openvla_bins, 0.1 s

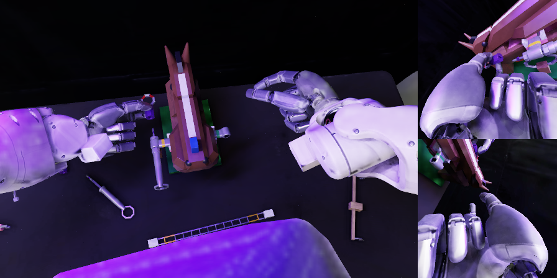R 86 -89 633, -86 -7 51, -50 34 -79, 25, tips -48 -75 194, -45 -112 199, -27 -77 97, -7 -80 92, 12 -87 82. L -124 -62 715, 93 -34 16, -1 39 92, 15, tips -44 79 187, -43 109 193, -27 81 96, -7 82 90, 12 88 79. Camera 798, 0 -42 -91

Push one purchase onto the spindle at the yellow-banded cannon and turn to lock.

128 128 128 128 128 128 67 128 128 128 128 128 128 128 128 128 128 128 128 128 128 128 128 128 129 128 128 128 0 128 128 128 128 128 128 128 128 128 128 128 128 128 128 128
